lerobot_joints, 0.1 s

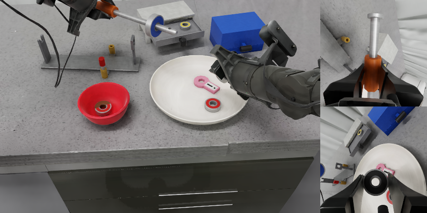R joints 19 70 -30 3 -5 50, 334 -177 88, 82 27 -50, -18 -71 -68, 42. L joints -18 111 -107 -21 47 -62, 501 68 148, 56 -43 -71, 56 -43 71, 24. Camera -133 -34 480, 69 -1 -72, -4 -100 -2
{"right_j1.pos": 18.9, "right_j2.pos": 69.5, "right_j3.pos": -30.4, "right_j4.pos": 3.3, "right_j5.pos": -5.4, "right_j6.pos": 49.9, "right_grip.pos": 42, "left_j1.pos": -18.4, "left_j2.pos": 111.3, "left_j3.pos": -106.6, "left_j4.pos": -20.6, "left_j5.pos": 46.8, "left_j6.pos": -62.2, "left_grip.pos": 24}

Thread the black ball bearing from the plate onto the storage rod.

{"right_j1.pos": 19.6, "right_j2.pos": 67.1, "right_j3.pos": -28.5, "right_j4.pos": 13.3, "right_j5.pos": -15.7, "right_j6.pos": 50.6, "right_grip.pos": 0, "left_j1.pos": -18.4, "left_j2.pos": 111.3, "left_j3.pos": -106.6, "left_j4.pos": -20.6, "left_j5.pos": 46.8, "left_j6.pos": -62.2, "left_grip.pos": 0}
